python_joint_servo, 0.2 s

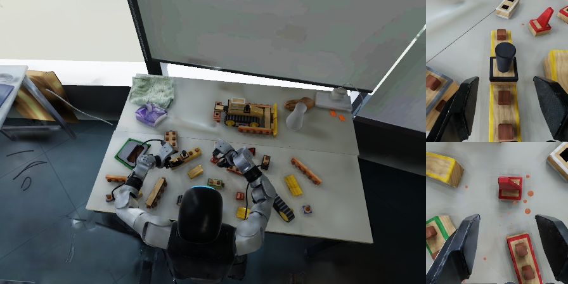R joints -69 -31 36 11 19 77 50, 367 -48 68, 28 46 -85, 82 -57 -4, 51. L joints -43 59 -35 20 -46 16 -47, 375 148 60, 49 -70 -52, -82 -57 -1, 51. Camera -153 -39 1107, 51 3 -86, 7 -100 0
right.servo_j([-1.200, -0.549, 0.628, 0.192, 0.338, 1.341, 0.877])
right.gripper.move(0.051)
left.servo_j([-0.753, 1.032, -0.605, 0.344, -0.802, 0.271, -0.815])
left.gripper.move(0.051)

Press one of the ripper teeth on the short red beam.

right.servo_j([-1.229, -0.488, 0.632, 0.244, 0.320, 1.385, 0.832])
right.gripper.move(0.052)
left.servo_j([-0.755, 1.031, -0.603, 0.353, -0.811, 0.275, -0.822])
